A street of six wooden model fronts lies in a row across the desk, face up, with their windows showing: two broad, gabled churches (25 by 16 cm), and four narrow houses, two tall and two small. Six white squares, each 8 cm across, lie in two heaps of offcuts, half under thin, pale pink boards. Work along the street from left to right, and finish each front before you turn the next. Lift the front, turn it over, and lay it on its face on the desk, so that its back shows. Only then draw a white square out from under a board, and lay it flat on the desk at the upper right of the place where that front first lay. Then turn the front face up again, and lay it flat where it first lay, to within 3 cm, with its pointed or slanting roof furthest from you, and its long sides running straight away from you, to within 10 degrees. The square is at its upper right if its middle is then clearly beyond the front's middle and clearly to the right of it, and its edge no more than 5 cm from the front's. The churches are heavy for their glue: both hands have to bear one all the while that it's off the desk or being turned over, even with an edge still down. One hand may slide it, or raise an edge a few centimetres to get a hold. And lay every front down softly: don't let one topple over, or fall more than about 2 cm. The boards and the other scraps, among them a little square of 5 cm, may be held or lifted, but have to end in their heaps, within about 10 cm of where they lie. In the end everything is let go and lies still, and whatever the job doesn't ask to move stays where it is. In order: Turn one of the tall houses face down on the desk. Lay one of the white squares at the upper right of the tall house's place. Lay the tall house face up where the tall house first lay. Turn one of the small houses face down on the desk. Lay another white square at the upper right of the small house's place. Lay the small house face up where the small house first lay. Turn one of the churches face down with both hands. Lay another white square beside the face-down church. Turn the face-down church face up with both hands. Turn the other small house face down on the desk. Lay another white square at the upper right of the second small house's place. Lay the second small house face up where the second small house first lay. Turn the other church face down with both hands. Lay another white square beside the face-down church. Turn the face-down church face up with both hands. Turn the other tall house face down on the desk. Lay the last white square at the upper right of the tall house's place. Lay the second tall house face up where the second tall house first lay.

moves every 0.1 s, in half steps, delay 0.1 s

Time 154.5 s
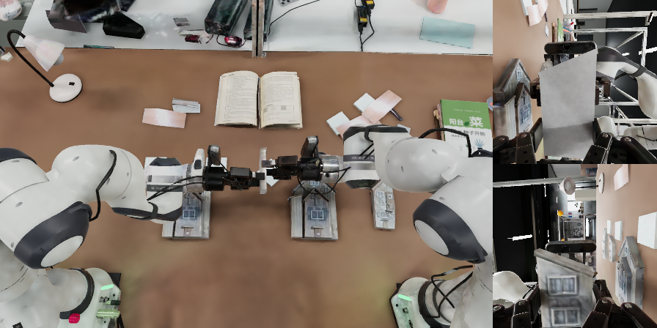C568 R507738342400496500496600500064e596637286 L511738332600504500504400500063e407632283

L500502500499500502525
R501504503 L499502502500500500517
R523510503 L488498504501500498508
R537508500 L475496503
R536516497500498485490 L459496501
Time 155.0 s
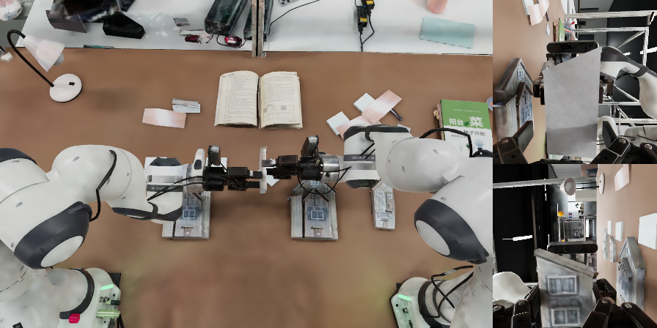C568 R508738343400496501496600499064e596636285 L510739332600505499505400500088e406632283

R524522495501498470490 L453492498
R500522494501498461490 L451492498
R490524492499500461490 L451494499
R490534494499500461490 L470496499
R489530495501500461490 L489496500
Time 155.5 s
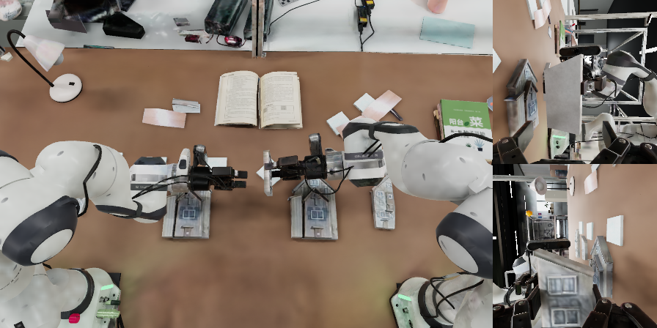C568 R511744342403524501524597499064e600630278 L499738333600505499505400500088e402630283

R490528498501500461490 L503496499
R490528498499500461490
R488528497499498461490
R488528497499498459490
R490528498499500459490
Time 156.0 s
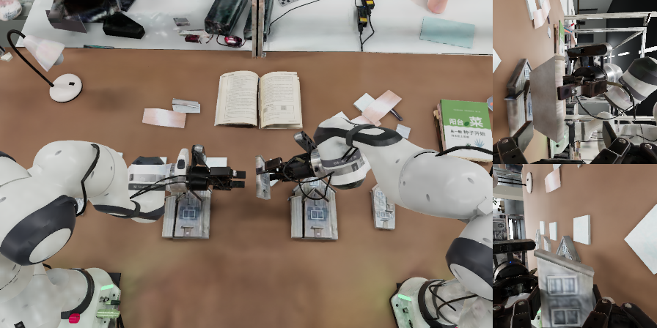C568 R507751341417556500556583499064e599628271 L498738332600505499505400499088e401629283

R488530497501500461490
R490532498501500461490
R491532501499500459490
R489528500499500459490
R490526503499500461490
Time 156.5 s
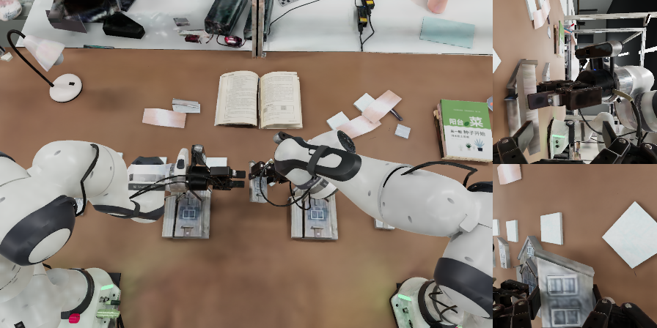C568 R504758339442582500582558499064e592631267 L498738332600505499505400499088e401629283

R494528504499500459490
R494526504501500460490
R491528501501500460490
R493530501499500459490
R493536506499500459490
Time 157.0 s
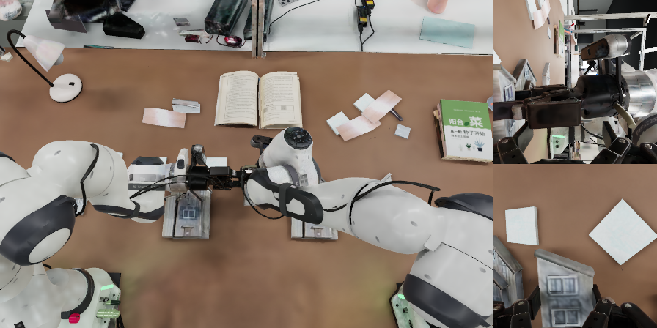C568 R501765338474597500597526498064e581637263 L498738332600505500505400500088e401629283

R496524505501500477490 L507488499
R498518504503500493490 L507492499
L499506502
R503494499 L498506499
L498506499
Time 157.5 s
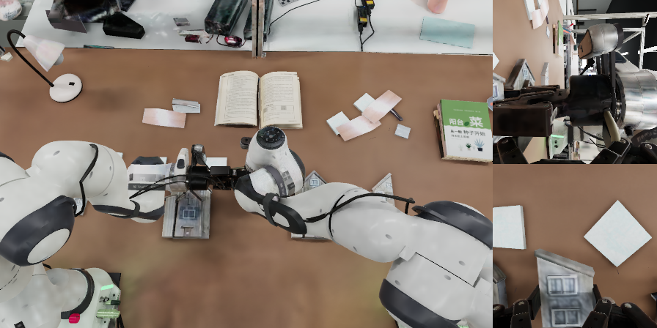C568 R500769339487599500599513498064e575642261 L499737332600504499504400499088e401629283

R502502501 L498504499
R501500503
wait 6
L480500501
L461498501
L447494498
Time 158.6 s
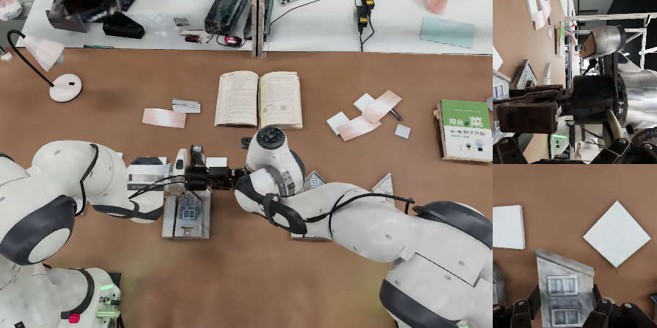C568 R500769339488599500599512498064e575643261 L496738333600505500505400500088e400629283

L449492499
R497518497498500488490 L453494498
R493534497498500478490 L453494498
R489548500500500478490 L451494498
R491550501500500489490 L451494498
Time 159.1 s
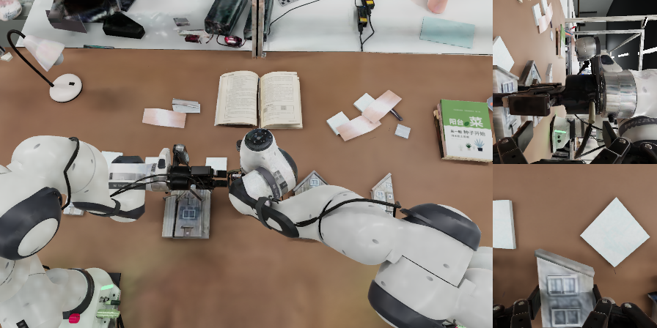C568 R499774338498600499600502499064e571647261 L483738333600505500505400500088e395627284

R501540503 L452494496
R497532501 L452494496
R496526500 L471494497
R496522498 L492496499
R497514501 L505498498
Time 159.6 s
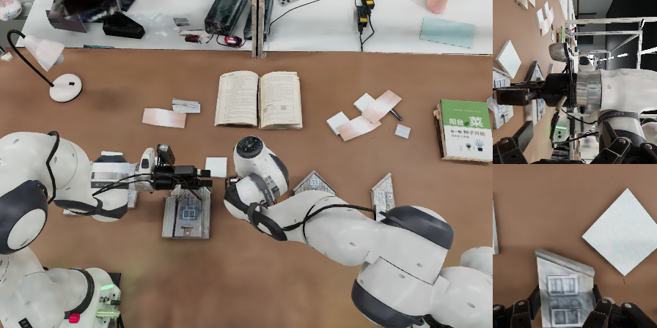C568 R499784338501600499600499499064e566654262 L473737333600505500505400499088e390625284

R497508501
R497506501
R496504500
R496502500500500500524
R498500499500500500524
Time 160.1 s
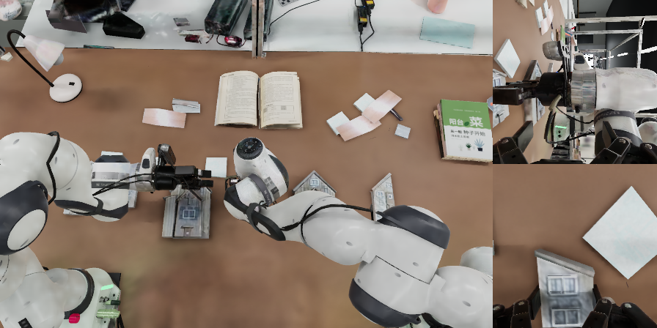C568 R499785338501600499600499499064e565655263 L473737333600505499505400499088e390625284

R498500499500500500524
R500500500500500500518
R500476500500500500510
R500458500
R502450496
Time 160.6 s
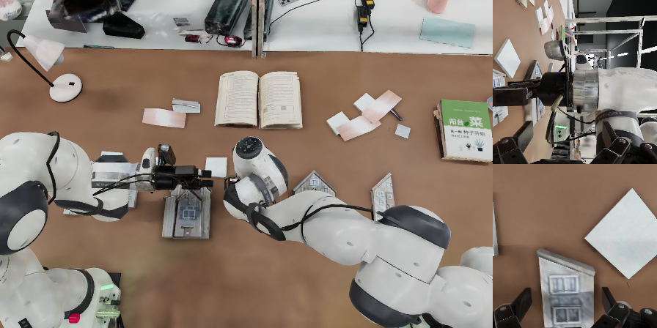C568 R499783339501600500600499499087e565654263 L473737333600505499505400499088e390625284

R503474497
R504488500
R503484499
R501476498
R502480496
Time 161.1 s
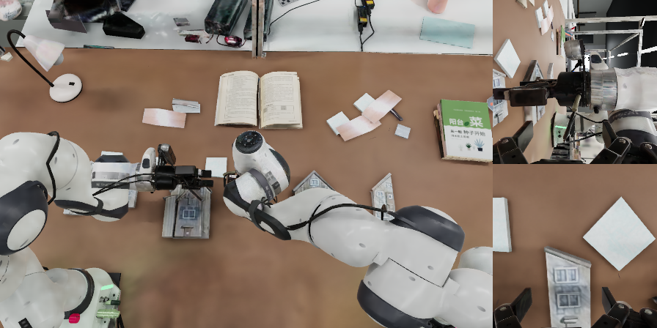C568 R499775339501600499600499499087e568650261 L473737333600505499505400499088e390625284

R503486499
R502488501
R501484498
R503484499
R503492499
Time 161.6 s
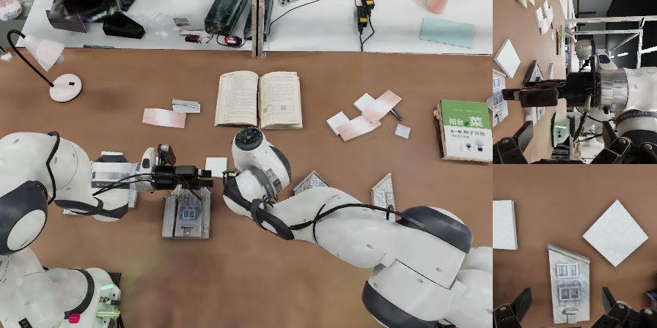C568 R499771339501600499600499499087e569648261 L473737333600505499505400499088e390625284

R503498499
hold
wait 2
R522498494500502506500 L521512496499500508500
R544498488498502514500 L541524489500500515500
R557498482499500519500 L557528486501500520500
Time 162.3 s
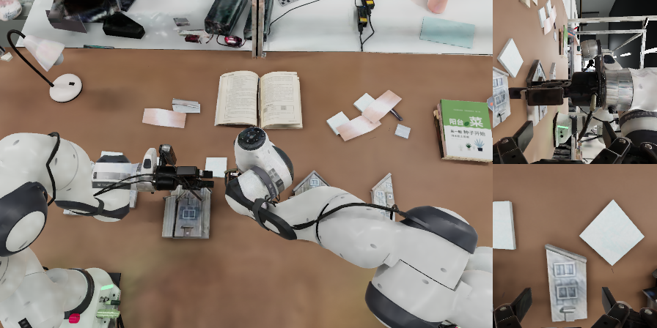C568 R502771338499600499600501498087e571646260 L475738332600508499508400500088e390625283

R554498483499500519500 L554528489500500517500
R548502483498502516500 L548528494500500517500
R550502483498502516500 L551528492500500517500
R549498485498500516500 L553530491501500518500
R548498483497500518500 L553532491501500518500
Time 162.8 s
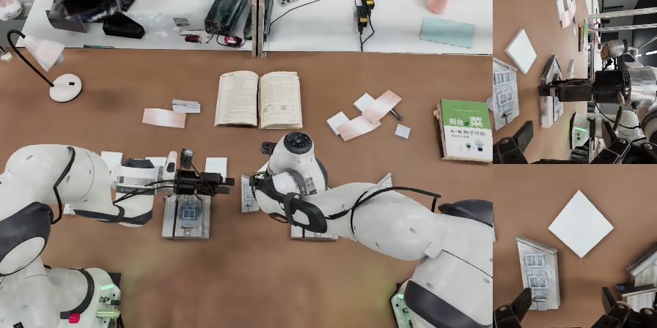C568 R516770334484599498599516496087e583635261 L489745328597525499525403499088e395625278

R549500485497500518500 L551532492500500517500
R551500486500500517500 L551530492500500517500
R549498485500502517500 L551530492500500517460
R548498483498502516500 L551532492501500520460
R549498485498500516500 L553532491501500520460
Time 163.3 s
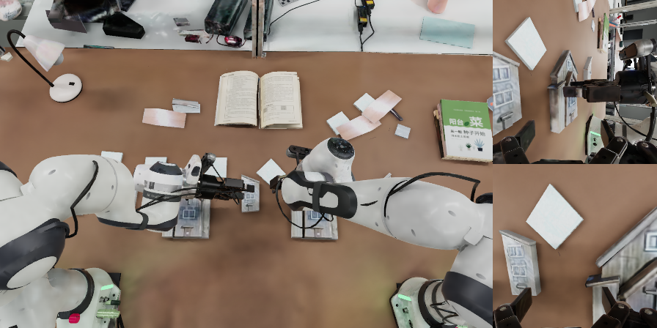C568 R530770330470595496595530495087e595628263 L502753326592540499540408499079e402627276

R548498487498500516500 L553530491500500517460
R547496485499500519460 L551532492500500517460
R549498485499500519460 L548532494501500518460
R549498485498502516460 L551530491501502518460
R549496485498502516460 L552530489500502517465
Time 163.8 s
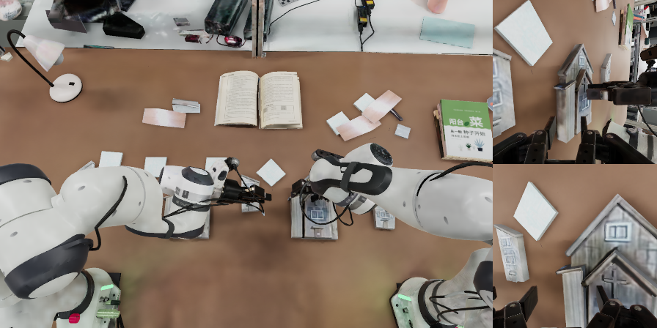C568 R543770327456590495590544493071e605623264 L515760323584554499554416499030e412632274

R547496485498500516460 L551534492499500519475
R551496486499500519461 L552532493501500520484
R550498488498500516470 L553530491501502518494
R548496487498502516480 L551532491500502517500
R548496487498502516488 L527522498500500511500
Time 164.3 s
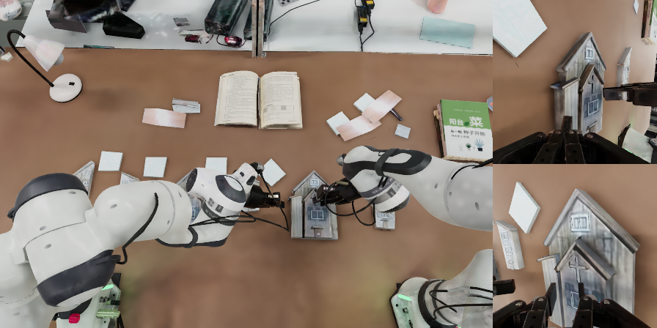C568 R557770323444583493583555491027e615621264 L528767320574567498567426499000e422639272

R548496487500500517500 L510508502
R529496492500500511500
R521496496500500511500
R523498492500500511500
R535500493498502510500
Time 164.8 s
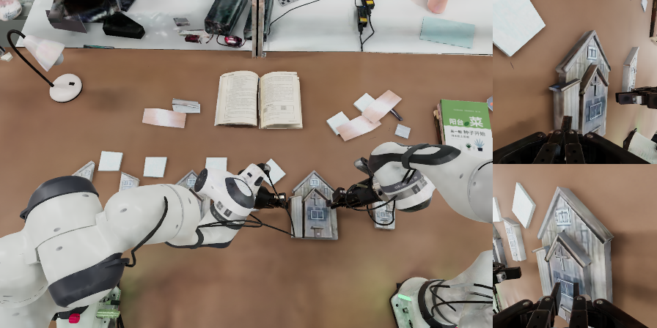C568 R566769320435576492576564490019e621620265 L530769320572570499570428499000e425641272

R520496499500500506500
R508496497500498504500
R510498496500500504500
R519498497500502506500
R515496500500500506500
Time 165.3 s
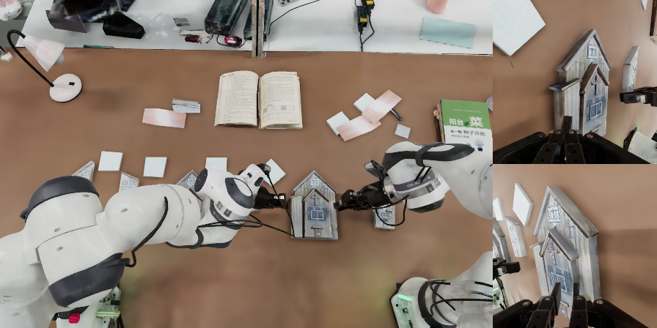C568 R572769319431572492573568488019e623619266 L530769320572570499570428499000e425641272

R512498498
R512500496500500504500
R514498497
R508498501
hold
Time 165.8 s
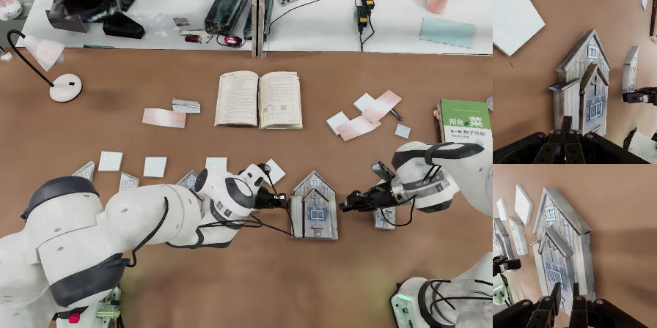C568 R576769318429570492570570488019e625619266 L530769320572570499570428499000e425641272

R496498500
hold
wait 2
R497518501 L505520498
R494538498 L510538496
R494548500 L510546497
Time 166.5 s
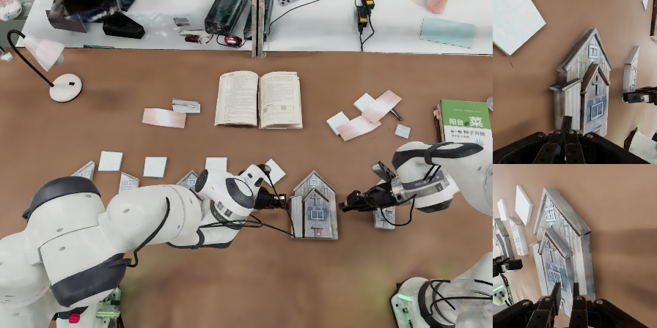C568 R575771318429570492570570488019e623620267 L531772319572570498570428499000e426642272

R493540501 L508534501
R494516504 L504510502
R497512501 L502510501
R497514501 L501512498
R497518501 L502516501
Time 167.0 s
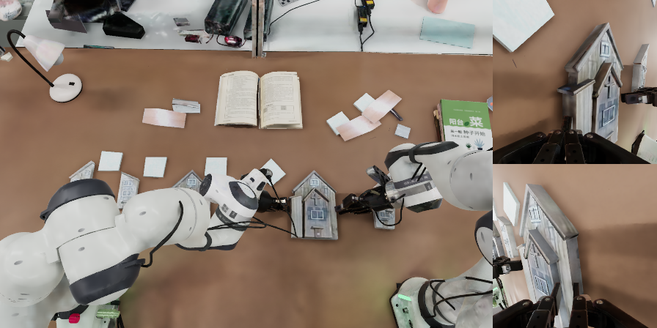C568 R574778318429570492570570488019e613624274 L532778319572570499570428499000e430647272

R497516501 L502512501
R494506504 L506504500
R493502501 L507500499
R491502501 L509500499
R491502501 L506500500
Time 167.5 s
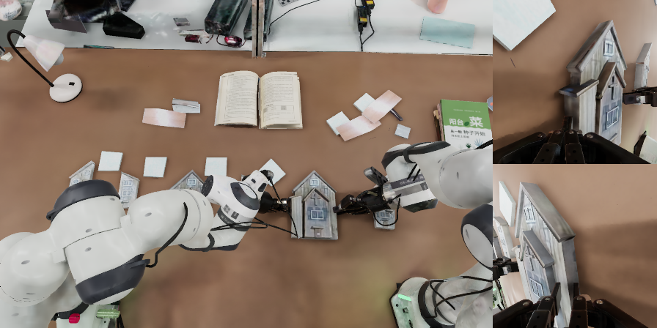C568 R573780318429570492570570488019e609626276 L533780319572569498569428498000e431649273

R491500501 L508500501
R491500501 L509498499
R487498501 L513496499
R482496501 L516496498
R482496501 L516496498
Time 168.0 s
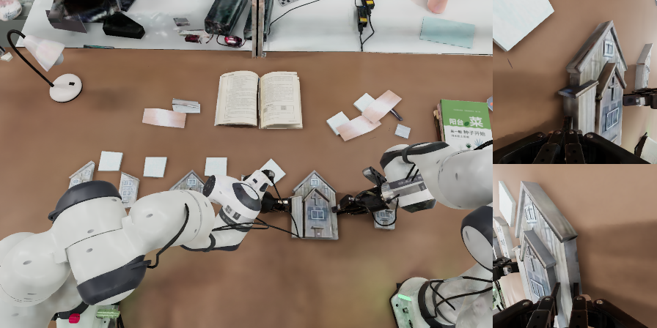C568 R572780318429570492571570488019e609626275 L534780319571570499570429499000e432649272

R483496500 L516494498
R483496500 L516494498
R483496500 L516494498
R483496500 L516494498
R483496500 L516494498
R483496500 L516494498
R483496500 L516494498
R483496500 L516494498
R483496500 L516494498
R483496500 L516494498
R483496500 L516494498
R483496500 L516494498
R483488500 L516486498
R483482500 L516480498
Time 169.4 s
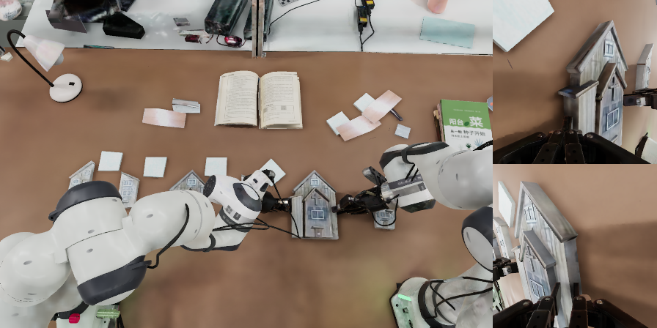C568 R572780318430571492571569488019e610625275 L534780319571570499570429499000e431649272

R481460499499500519500 L514462497498500484500
R479444498499502534500 L512444496498500469500
R478426502502504544500 L510426497498502458500
R476420501501502541500 L509420499499502459500
R471406501499500539500 L504410495498500462500
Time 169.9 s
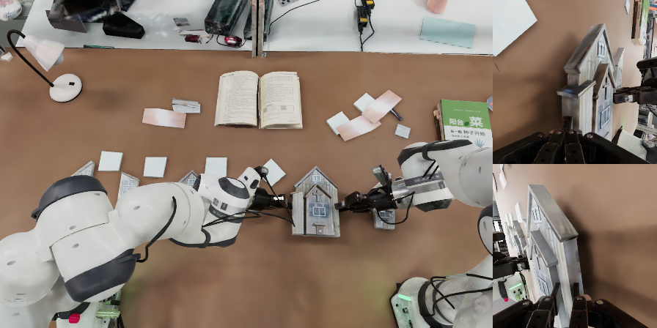C568 R572770319417556495556582486019e616624275 L534770320583555499555417499000e426644273

R471396501501500539500 L504398495498500462500
R472396500501502539500 L506396496501500461500
R473402498499502539500 L507404494499500461500
R476420497499502539500 L508426490498502462500
R476430497501502539500 L510434491500502463500
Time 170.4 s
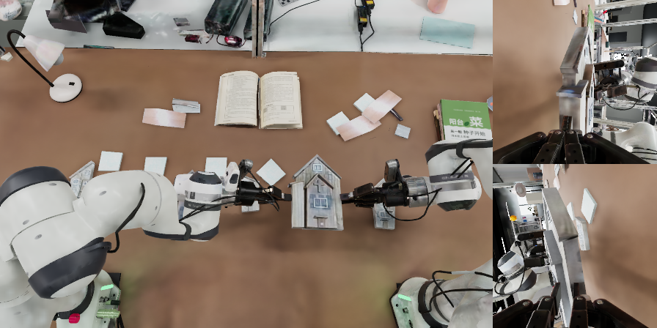C568 R570747320404527499527595486019e626621272 L531748321597526499526403500000e417636275

R480454496501502539500 L514452493500502463500
R480472496500500537500 L515468491500500463500
R481488499480500522500 L516486492479500478500
R479492498462498508500 L516492492459500494500
R481488499436498502500 L520484493435502502500
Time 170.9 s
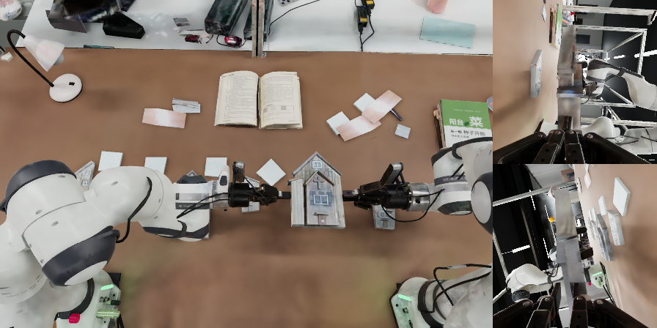C568 R569740320400502502501597475019e618627284 L530742321600501500501401511000e418638279

R482486497416498505500 L521482491414504500500
R481496494412496505500 L520490489410504498500
R481496499412496505500 L519490490410502498500
R481494499412498505500 L519490490409502500500
R481494499412498505500 L519488490409502500500
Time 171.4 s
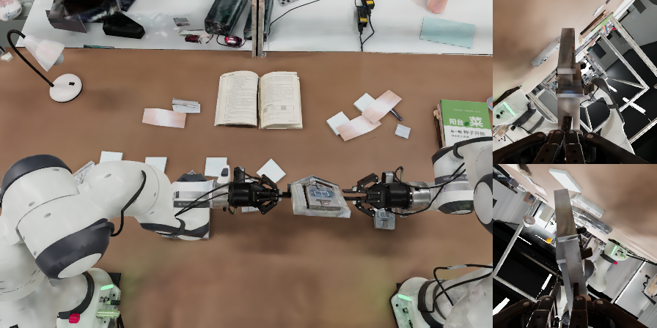C568 R570740321400502502499549413019e619627283 L530740321600501500501439580000e416637282

R479494498412498505500 L518486492409502500500
R479494498412498505500 L518486492411502501500
R479494498412498505500 L519488490412504499500
R481494499412498505500 L519486490410504498500
R482496497410498504500 L519486490409502500500
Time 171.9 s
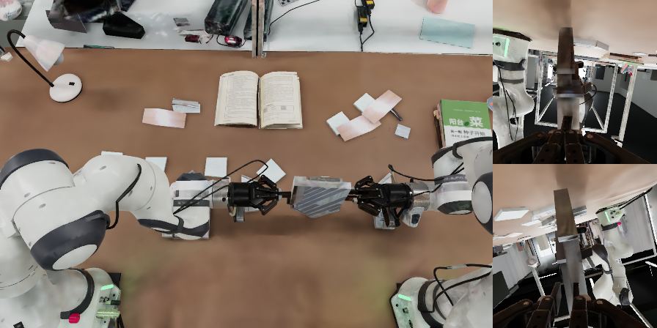C568 R569740321400501502498465407019e618627284 L530740321600501500500522598000e413637285

R482496497412498505500 L519488490409502500500
R482496497412498503500 L519486490409502500500
R482496497412498503500 L520486493410502498500
R480496496410498503500 L520486493412504499500
R480496496412498503500 L519484495412504499500
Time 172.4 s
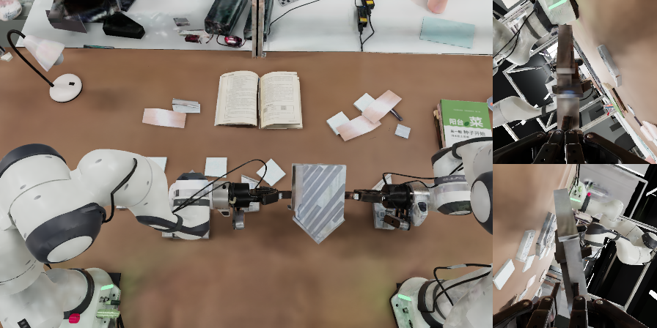C568 R569740320400500503499406467019e618628284 L530740321600501500499589545000e411637287

R481496494432498503500 L519486495429502499500
R481498494452498502500 L519488495451502499500
R483506493476496486500 L520498493475502514500
R485514494495492470500 L522506494494502530500
R489530491499490465500 L525524491500502537500
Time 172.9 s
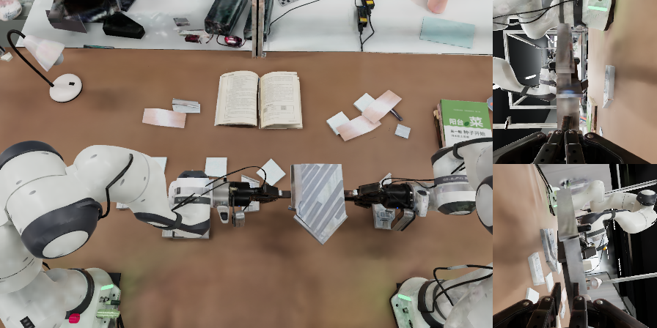C568 R570743321400509502492401514019e619626282 L530742322600509499491600500000e410637288

R494550489498490467500 L529538486501502535500
R494576487498490469500 L530562489499502530500
R492568493499492471500 L528562494500500528500
R489548495499494480500 L527540496499500519500
R490550494500494478500 L528542494500500522500
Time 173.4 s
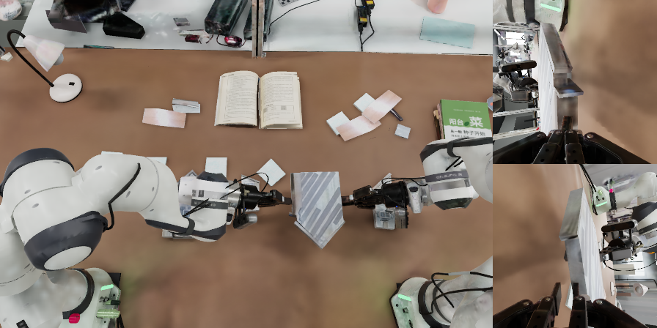C568 R573758320408539497461409513019e621622274 L532758320592540500460592500000e414638285

R491558494499494476500 L528548494499502523500
R489546495497494480500 L527540496499502519500
R489538495498494478500 L527532498500500522500
R489538500500494472500 L526530500500500528500
R489540495499494465500 L524532495500500537500
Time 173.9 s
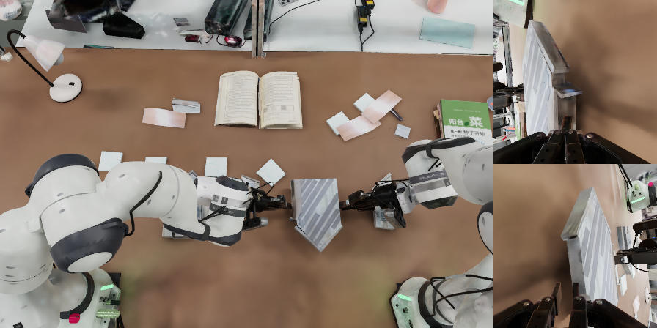C568 R576772319420560493440421512019e615624275 L533772320580560500440580500000e422644284

R484528496498494467500 L521528496499500534500
R483512500500496485500 L519510501498500516500
R483506500 L519502501
R484504498499500508500 L520496499499502493500
R483504500 L519494501
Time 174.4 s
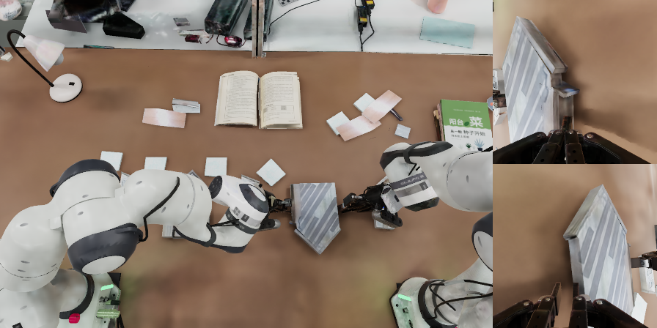C568 R577780319434574491425435510018e611624273 L534780319566575500425566500000e427650284

R486500497 L510494497
R492496499 L503492499
R499494497 L494490498
R507494499 L490488498
R515484500 L486480498
